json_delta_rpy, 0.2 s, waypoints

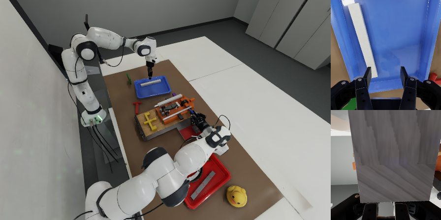R 686 -68 134, -5 100 1, -100 -5 1, 20. L 551 469 124, -17 -9 -98, -23 -97 13, 55. Camera 245 -528 951, 26 55 -79, 90 -43 0

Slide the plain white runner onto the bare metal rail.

{"right": {"position": {"x": 0.0, "y": -0.2, "z": 0.2}, "grip": 0.00}, "left": {"position": {"x": -14.2, "y": 26.9, "z": -15.0}, "rotation": {"roll": 5.1, "pitch": -0.2, "yaw": 4.9}}}
